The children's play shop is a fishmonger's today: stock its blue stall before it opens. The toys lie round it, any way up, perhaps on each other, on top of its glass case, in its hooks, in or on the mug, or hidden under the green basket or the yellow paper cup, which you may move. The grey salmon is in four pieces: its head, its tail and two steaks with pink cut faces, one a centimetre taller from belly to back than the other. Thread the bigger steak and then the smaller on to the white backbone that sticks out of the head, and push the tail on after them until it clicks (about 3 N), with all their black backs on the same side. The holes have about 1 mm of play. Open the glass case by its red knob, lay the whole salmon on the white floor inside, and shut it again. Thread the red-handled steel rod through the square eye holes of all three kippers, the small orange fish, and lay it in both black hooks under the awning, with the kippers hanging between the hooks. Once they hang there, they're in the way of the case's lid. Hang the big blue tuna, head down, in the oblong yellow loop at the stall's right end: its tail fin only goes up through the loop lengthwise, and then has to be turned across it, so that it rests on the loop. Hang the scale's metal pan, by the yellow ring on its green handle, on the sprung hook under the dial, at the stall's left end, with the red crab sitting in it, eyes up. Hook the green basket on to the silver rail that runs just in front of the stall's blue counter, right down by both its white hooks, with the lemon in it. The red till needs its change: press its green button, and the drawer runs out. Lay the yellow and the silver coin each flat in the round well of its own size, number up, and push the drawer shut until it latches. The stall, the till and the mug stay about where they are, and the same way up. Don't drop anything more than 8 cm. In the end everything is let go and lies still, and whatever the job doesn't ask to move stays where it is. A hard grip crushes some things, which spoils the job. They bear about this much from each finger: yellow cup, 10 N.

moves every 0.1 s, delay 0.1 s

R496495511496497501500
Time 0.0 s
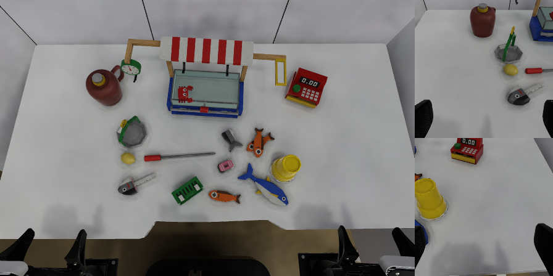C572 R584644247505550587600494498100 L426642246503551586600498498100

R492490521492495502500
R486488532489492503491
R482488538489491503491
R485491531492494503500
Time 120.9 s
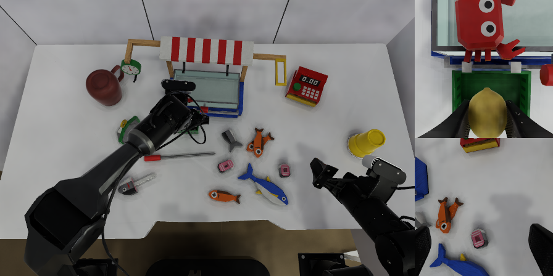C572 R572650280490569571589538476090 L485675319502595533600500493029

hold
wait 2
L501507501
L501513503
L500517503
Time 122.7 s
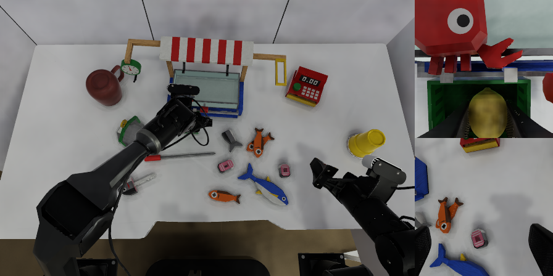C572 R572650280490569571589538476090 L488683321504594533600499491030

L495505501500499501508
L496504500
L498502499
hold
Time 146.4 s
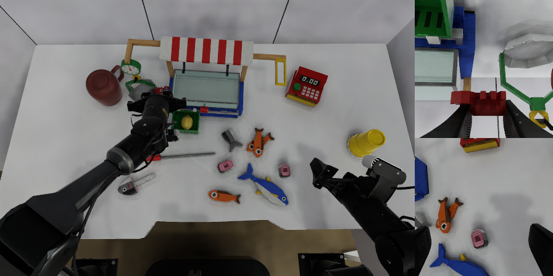C572 R572650280490569571589538476090 L465665336490563577401496490028

L472511497500496500500
L472514498499496500500
L470516498499496500500
L477512498499497500500
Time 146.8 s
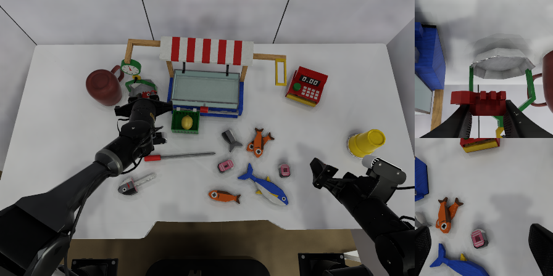C572 R572650280490569571589538476090 L458669335487564576401496487028

L482511500500497499500
L488511503
L489512504500498499500
L490513503
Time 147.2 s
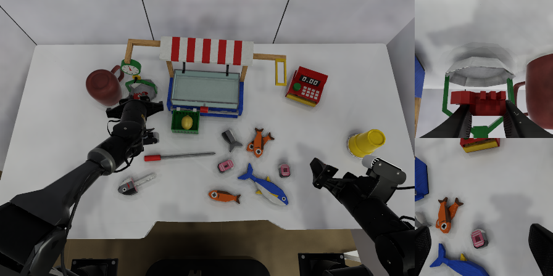C572 R572650280490569571589538476090 L451673337485564576401497484028

L494511503500498499500
L498507505501498499500
L500505506502498499500
L501502508
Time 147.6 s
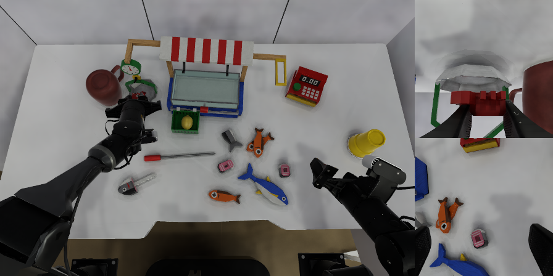C572 R572650280490569571589538476090 L450676338485564576402497482028

L501500509503499499500
L500499508503499499500
L499499505
L499499503
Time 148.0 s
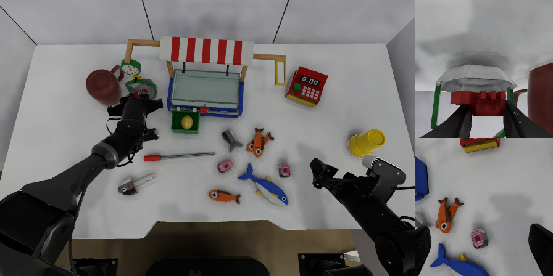C572 R572650280490569571589538476090 L451676340485562577402498482028

L499499501
L499499501
hold
L500501508
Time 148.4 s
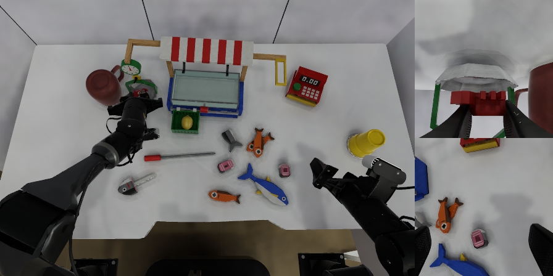C572 R572650280490569571589538476090 L451676341485562577402499482028

L501503514
L501503512
L501506510
L501508508
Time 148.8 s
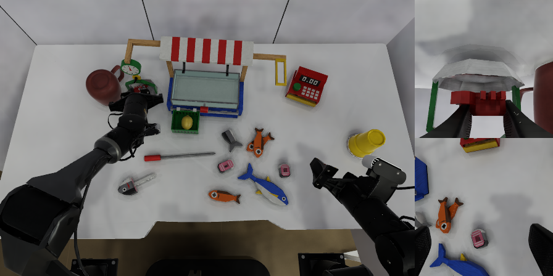C572 R572650280490569571589538476090 L451677345485561578402499481028

L501508509
L501507507
L501506505
L501507503
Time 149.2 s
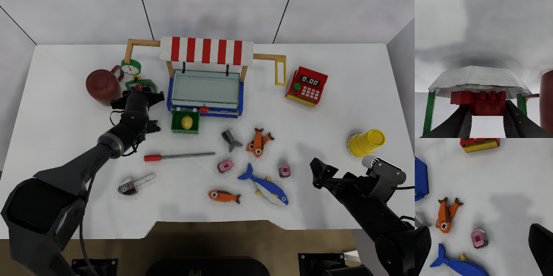C572 R572650280490569571589538476090 L451680347484562577402499481028

L501508502
L501508502
L501505502
L500502501
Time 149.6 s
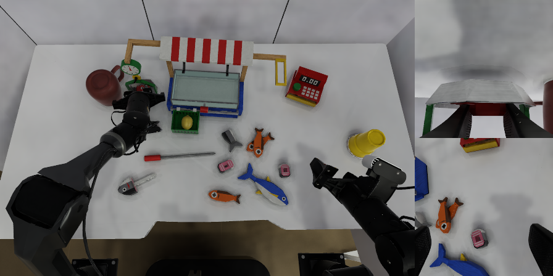C572 R572650280490569571589538476090 L451682348484562577402499481028

hold
hold
L501500500500500499514
L501500500500500499507
